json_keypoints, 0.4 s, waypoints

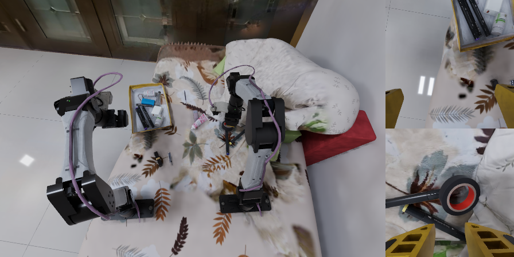R 354 -219 86, 0 0 -100, 97 -26 0, 30. L 276 277 226, 43 -1 -90, 2 -100 2, 94. Camera -179 -8 868, 54 -3 -84, -5 -100 0
{"right": {"points": [354.0, -219.1, 205.8, 329.6, -212.8, 85.8, 377.4, -225.8, 85.7]}, "left": {"points": [224.8, 278.0, 334.7, 277.1, 220.2, 227.2, 274.7, 334.0, 225.1]}}

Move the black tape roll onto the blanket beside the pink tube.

{"right": {"points": [351.3, -212.4, 191.7, 326.1, -206.7, 72.0, 373.6, -219.5, 71.5]}, "left": {"points": [223.2, 276.8, 341.5, 276.8, 218.3, 235.0, 275.4, 332.3, 232.6]}}
